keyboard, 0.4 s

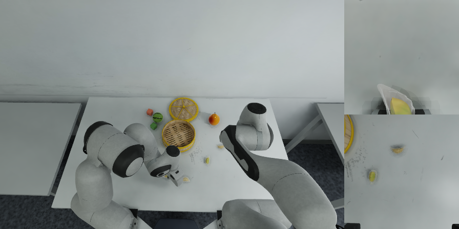R 309 889 428, 1 100 -4, 100 -1 -2, 78. L -51 1169 362, -13 98 -11, 66 0 -75, 17. Camera 1185, -2 83 56, 100 2 0

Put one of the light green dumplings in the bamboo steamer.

L> d1 r10 w1 x7
